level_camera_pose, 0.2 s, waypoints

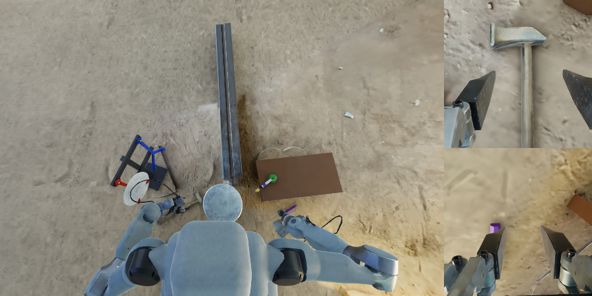R 341 1419 118, -2 95 31, -58 -26 77, 36. L -233 1419 181, 47 84 26, 49 0 -87, 65. Camera 1516, -1 93 36, 100 1 0
R585855279498595531442474577036 L442855295547584526549500413065

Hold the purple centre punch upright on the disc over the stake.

R592858282514596523446488583036
